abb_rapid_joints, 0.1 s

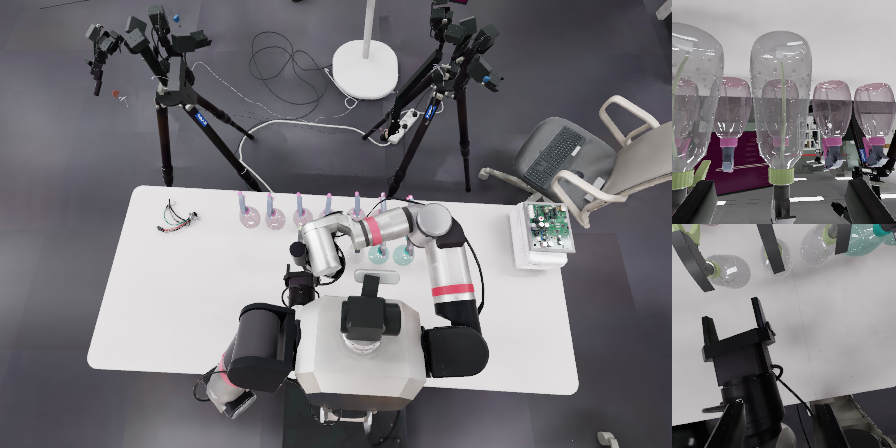R joints -113 -21 71 -104 -93 91 34, 203 99 363, 0 0 -100, -24 -97 0, 42. L joints 13 26 -42 -119 115 -50 8, 250 183 157, 85 11 -51, -13 99 0, 85. Camera -6 52 1386, 32 2 -95, 5 -100 0
T_ROB_R: MoveAbsJ [-113.5,-21.0,71.0,-103.5,-92.7,90.7,33.6], vmax, fine, tool0;
T_ROB_R: g_MoveTo 42.2;
T_ROB_L: MoveAbsJ [13.4,25.9,-41.5,-118.9,114.7,-50.4,8.2], vmax, fine, tool0;
T_ROB_L: g_MoveTo 85.0;

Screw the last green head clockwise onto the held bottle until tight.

Stop;
